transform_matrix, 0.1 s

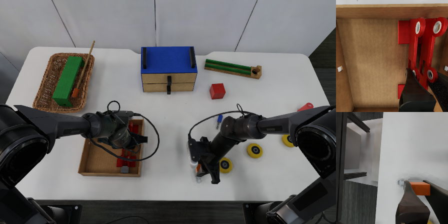R 147 -124 37, -30 32 -90, 95 7 -30, 27. L 243 133 32, 12 -1 -99, -2 -100 1, 27. Camera 0 10 733, 47 -4 -88, -2 -100 3
right matrix: 0.030 0.952 -0.304 0.147 0.945 0.072 0.318 -0.124 0.325 -0.297 -0.898 0.037; gripper: 0.027
left matrix: 0.993 -0.024 0.116 0.243 -0.023 -1.000 -0.014 0.133 0.116 0.012 -0.993 0.032; gripper: 0.027

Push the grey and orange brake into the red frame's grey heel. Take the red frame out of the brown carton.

right matrix: 0.042 0.949 -0.312 0.147 0.946 0.063 0.318 -0.124 0.321 -0.309 -0.895 0.060; gripper: 0.000
left matrix: 0.993 -0.026 0.114 0.244 -0.024 -1.000 -0.014 0.134 0.115 0.011 -0.993 0.067; gripper: 0.000
